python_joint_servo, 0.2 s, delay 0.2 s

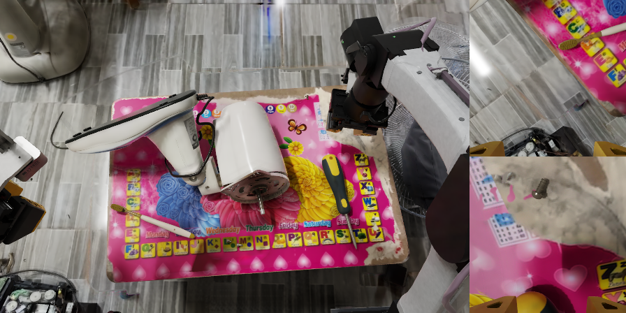R joints 7 118 94 -69 1 20, 381 -193 74, -3 -2 -100, -21 -98 3, 32. L joints 38 82 86 -91 20 78, 219 344 233, 25 -22 -94, -63 -77 1, 40. Camera 97 46 739, 33 -1 -94, -4 -100 0
right.servo_j([0.122, 2.055, 1.648, -1.199, 0.023, 0.341])
right.gripper.move(0.032)
left.servo_j([0.672, 1.424, 1.500, -1.590, 0.345, 1.353])
left.gripper.move(0.040)

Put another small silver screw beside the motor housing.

right.servo_j([0.107, 2.239, 1.740, -1.081, 0.018, 0.527])
right.gripper.move(0.033)
